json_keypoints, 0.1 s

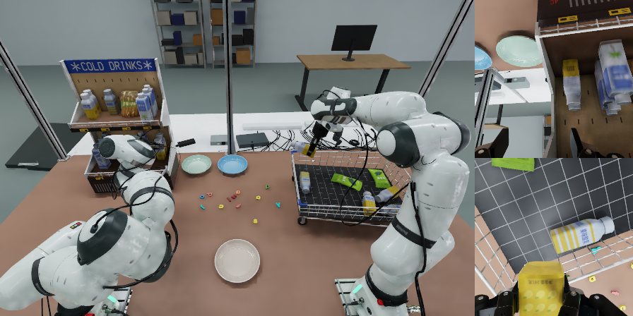R 606 -411 276, 1 20 -98, -87 48 10, 46. L 580 380 359, 81 -12 -57, 16 99 2, 73. Camera -361 8 996, 79 -3 -61, -4 -100 0
{"right": {"points": [605.3, -435.3, 393.4, 634.7, -426.6, 272.8, 577.1, -395.0, 279.1]}, "left": {"points": [482.0, 394.4, 426.6, 587.4, 425.3, 359.5, 572.2, 333.8, 357.7]}}

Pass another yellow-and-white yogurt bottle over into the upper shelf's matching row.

{"right": {"points": [571.1, -389.4, 432.3, 583.5, -333.7, 325.9, 559.6, -325.4, 330.6]}, "left": {"points": [454.4, 358.5, 443.8, 566.7, 348.6, 381.8, 522.5, 266.9, 384.4]}}
